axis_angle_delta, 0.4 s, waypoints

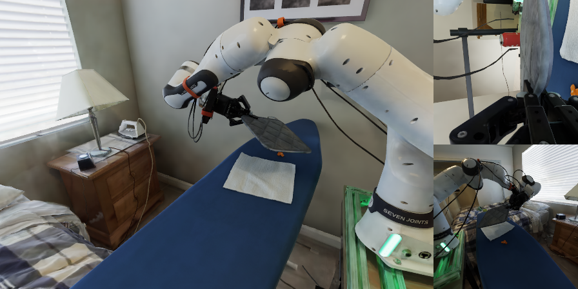R 443 -169 166, -94 -11 -32, 32 5 -95, 6. Camera 209 596 434, 41 -80 -43, -89 -46 -1

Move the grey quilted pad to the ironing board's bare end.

position: 0.6 17.2 -1.5; rotation: 0.00 0.15 -0.99 20.1; gripper: 0.0
